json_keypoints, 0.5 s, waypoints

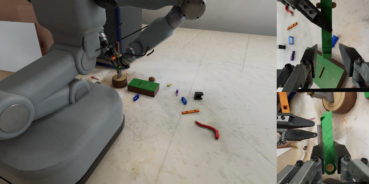R 236 -96 256, 36 64 -68, -17 -67 -72, 15. L 267 -70 266, -26 -69 -68, -39 72 -58, 35. Camera -670 -640 755, 76 33 -56, 40 -92 0
{"right": {"points": [192.6, -172.9, 337.3, 238.9, -84.7, 268.1, 233.1, -108.1, 243.2]}, "left": {"points": [298.3, 12.9, 347.4, 256.5, -49.9, 250.2, 278.0, -89.2, 281.8]}}

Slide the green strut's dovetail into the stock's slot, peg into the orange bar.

{"right": {"points": [192.5, -172.8, 337.3, 237.7, -89.7, 262.8, 234.4, -103.1, 248.4]}, "left": {"points": [298.6, 14.4, 349.8, 256.6, -48.0, 252.1, 278.6, -88.2, 284.6]}}
